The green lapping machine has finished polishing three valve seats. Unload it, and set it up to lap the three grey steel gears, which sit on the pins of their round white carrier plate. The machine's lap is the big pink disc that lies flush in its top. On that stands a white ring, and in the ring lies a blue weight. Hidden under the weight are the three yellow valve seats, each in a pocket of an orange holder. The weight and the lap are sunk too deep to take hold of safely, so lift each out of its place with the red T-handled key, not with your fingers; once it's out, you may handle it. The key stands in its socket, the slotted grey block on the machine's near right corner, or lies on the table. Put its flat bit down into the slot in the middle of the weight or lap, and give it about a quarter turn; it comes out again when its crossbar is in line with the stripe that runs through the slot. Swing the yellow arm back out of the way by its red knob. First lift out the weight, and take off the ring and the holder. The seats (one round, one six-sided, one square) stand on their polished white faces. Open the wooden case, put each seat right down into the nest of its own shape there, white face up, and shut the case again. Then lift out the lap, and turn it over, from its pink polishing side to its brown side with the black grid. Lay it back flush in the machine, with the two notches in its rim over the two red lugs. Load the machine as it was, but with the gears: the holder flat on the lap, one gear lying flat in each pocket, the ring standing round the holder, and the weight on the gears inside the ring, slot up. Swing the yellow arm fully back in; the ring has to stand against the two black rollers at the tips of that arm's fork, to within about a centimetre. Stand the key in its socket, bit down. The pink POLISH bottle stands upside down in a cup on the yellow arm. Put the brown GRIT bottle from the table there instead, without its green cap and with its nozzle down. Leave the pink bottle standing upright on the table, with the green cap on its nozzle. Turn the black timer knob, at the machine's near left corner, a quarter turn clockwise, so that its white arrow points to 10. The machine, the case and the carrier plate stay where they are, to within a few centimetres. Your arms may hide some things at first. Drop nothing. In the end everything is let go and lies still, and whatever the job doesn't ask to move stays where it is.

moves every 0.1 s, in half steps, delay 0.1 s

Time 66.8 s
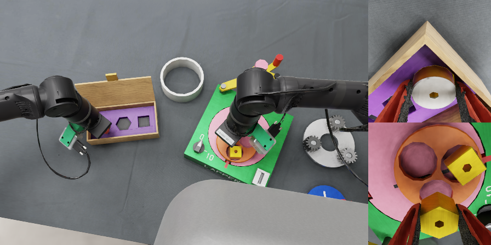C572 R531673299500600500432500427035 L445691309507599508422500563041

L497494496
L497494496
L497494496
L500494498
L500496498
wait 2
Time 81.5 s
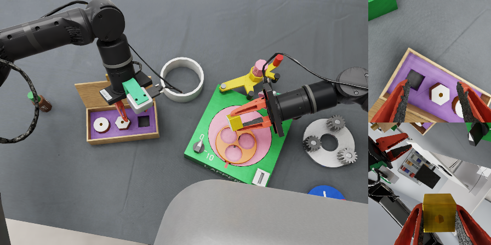C572 R528647297404525486526551418029 L475665307517583447426475438045

R505484507429554510490 L579452488433436501500
R503486506433552512490 L578454491433434499500
R503494508451538509490 L577460485433436499500
R506500509467526506490 L572460481433434499500
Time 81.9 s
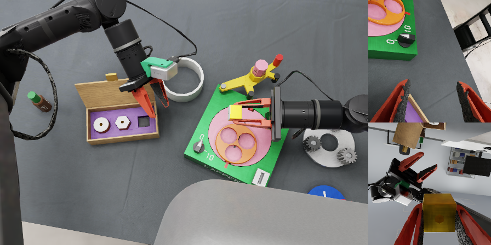C572 R528644300402517511490508401029 L491654305548552429459442430045

R504504510484514503490 L570462482433434499500
R502504500 L566464482433436499500
R500504498 L557472488433434499500
L555476490433434499500
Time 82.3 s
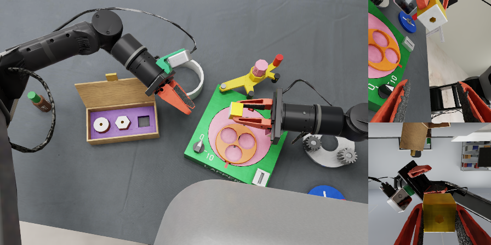C572 R529644301403516516484500401029 L508646302580519444488413453045

L547482490433436501500
L541484491433438501500
L526492499449454501500
L513502506467470500500
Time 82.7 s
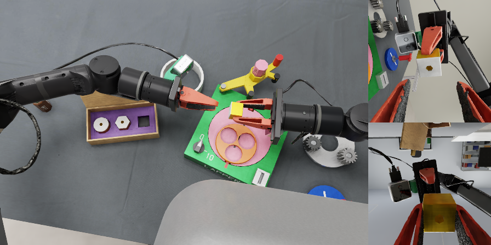C572 R529644301403516516484500401029 L519643301597501477499400493045

L504502510484484501500
L498500498494496499500
L496498499
L496498501
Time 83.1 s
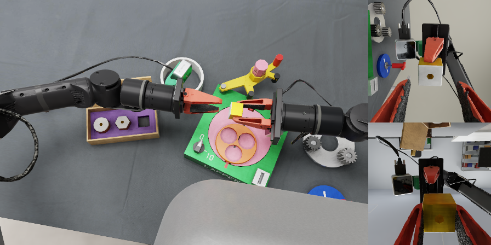C572 R529644301403516516484500401029 L520644303599500484500400500045

L496498499
L496498499
hold
hold
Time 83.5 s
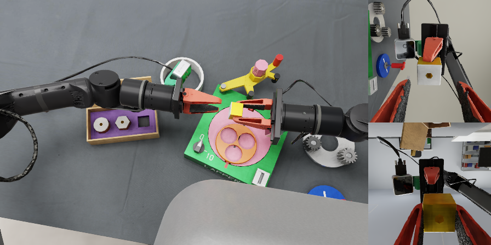C572 R529644301403516516484500401029 L519643303599500484500400500045

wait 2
L513506496
L529510493
L540506487
L548498484
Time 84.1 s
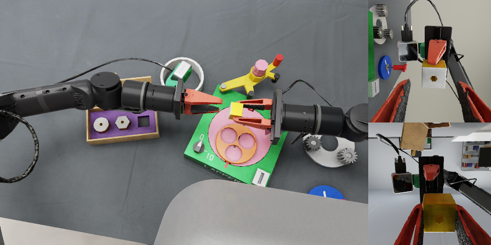C572 R529644301403516516484500401029 L522645303599501486501400500045

L535496490
L524500498
L513502502500502500470
L506500501500502500470
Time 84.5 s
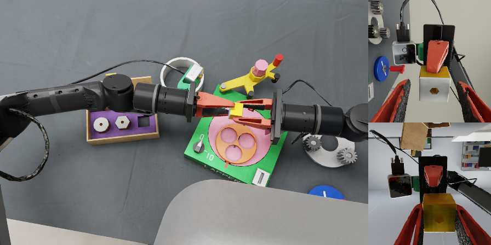C572 R529644301403516516484500401029 L527645302599500485500400500030

L504498501502500500483
L504500501502500500487
L504500499500500500487
L504500499500502500487
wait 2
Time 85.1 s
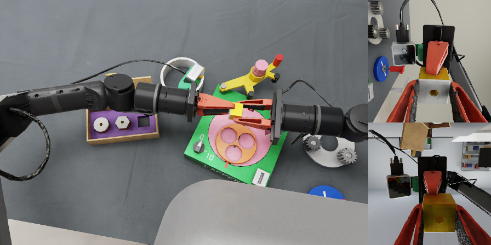C572 R529644301403516516484500401029 L527645302599500484500400500029

hold
hold
R500500500500500500514
R500500500500500500513
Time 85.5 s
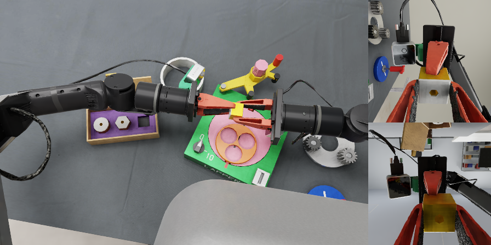C572 R529644301403516516484500401031 L527645302599500484500400500029

R500500500500500500509
hold
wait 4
R520498501
R538496499
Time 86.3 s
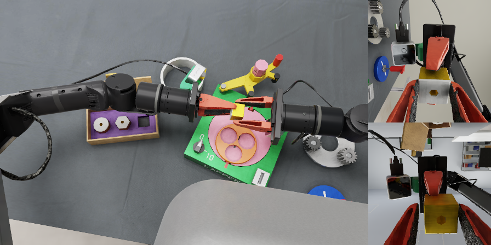C572 R529644300402516515484500401040 L527645301599500484500400500029

R557498500510494496500 L482500511
R566498505519488495500 L463500523502500500490
R562500497541474491500 L455502520526522499490
R553502487561460487500 L453506510549544500490
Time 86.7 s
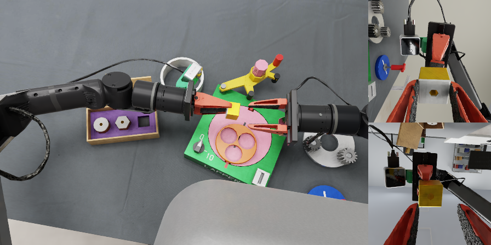C572 R539643297402517505498516401040 L522646303597500477499400494029

R551504477569452486500 L454508514563558499490
R551504469573450485500 L459512507567566499490
R556506462571446488500 L453524510567566499490
R560506459569446488500 L447528511567568499490
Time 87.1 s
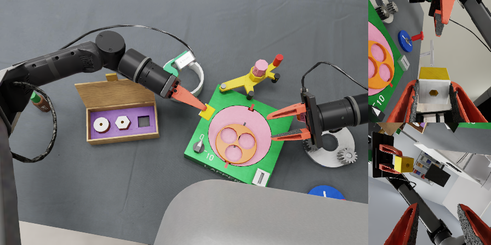C572 R549645288407529479535561429040 L509651304579520441486413452029

R562508457569446488500 L444530508567568499490
R560508449569444488500 L446528505567566499490
R564510446567442488500 L440528504567566499490
R564510448565440489500 L434532505567568499490
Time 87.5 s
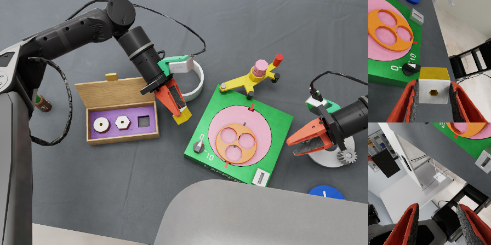C572 R561649278423551462559580486040 L496659306546553429456444429029

R567514452565440487500 L432536508565568499490
R567516452565438487500 L433538512565566499490
R568518450562436485500 L431542512567566499490
R568520450560436482500 L437542509567566499490
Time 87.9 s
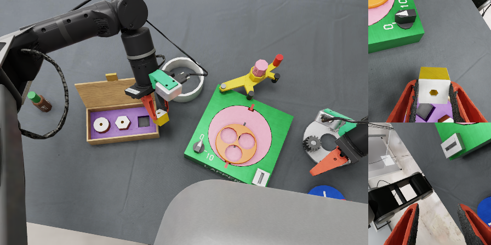C572 R573653267447575461556566550040 L483668308514584448422477442029

R564522450557436480500 L446542505567566499490
R560522449555434478500 L452544502564566497490
R554528450552434475500 L467544500554558497490
R550530451552434471500 L477546496544546498490
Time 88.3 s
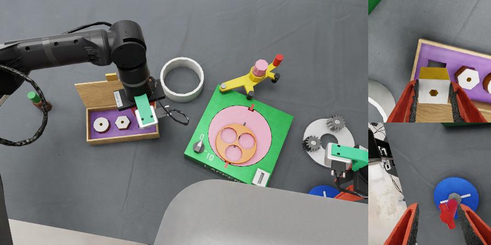C572 R585658258477595478528528592040 L475676311500599489403498477029

R538532459545440470500 L492536501524526500490
R525532467538446471500 L499528504506508499490
R514530485520468484500 L501518508
R505528495503488495500 L501506508
